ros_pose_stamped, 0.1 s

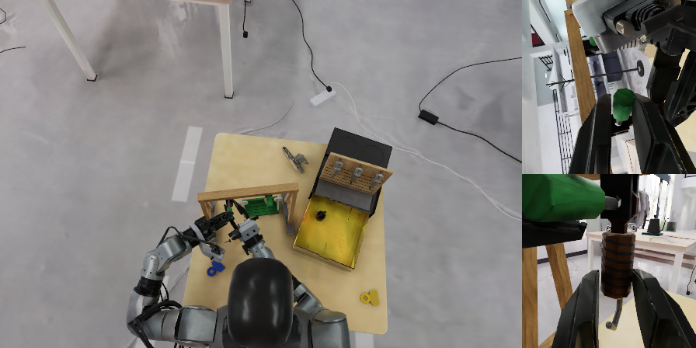R 321 112 159, 77 60 24, 61 -79 0, 21. L 274 107 208, 63 -75 -22, -3 26 -97, 14. Camera 9 22 1073, 42 1 -91, 7 -100 2
right_pose: {position: {x: 0.3209, y: 0.1117, z: 0.1589}, orientation: {x: -0.585, y: -0.201, z: -0.743, w: 0.255}}
right_gripper: {position: 0.0213}
left_pose: {position: {x: 0.2741, y: 0.1068, z: 0.2077}, orientation: {x: -0.213, y: 0.751, z: -0.571, w: 0.256}}
left_gripper: {position: 0.0141}

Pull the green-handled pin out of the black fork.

right_gripper: {position: 0.0000}
left_pose: {position: {x: 0.2720, y: 0.1070, z: 0.2087}, orientation: {x: -0.215, y: 0.751, z: -0.571, w: 0.254}}
left_gripper: {position: 0.0000}
